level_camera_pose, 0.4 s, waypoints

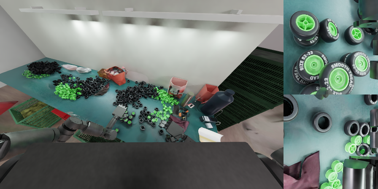R 215 753 234, -20 97 15, 32 21 -92, 60, tips -59 -57 142, -74 -125 141, -51 -145 140, -6 -90 64. L -194 800 424, 0 100 1, -9 -1 100, 59, tips -58 77 132, -67 142 127, -47 171 130, -11 105 32. Base. Camera 897, 0 75 66, 100 0 0
R554688309480597515532521408060t500500500i500500500m500500500r500500500 L451700356500600501491499600059t500500500i500500500m500500500r500500500 B500500500

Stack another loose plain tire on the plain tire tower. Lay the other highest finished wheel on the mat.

R579694305500600500561500421062i500501500 L452700356500600501491499600062i500499500m500499500
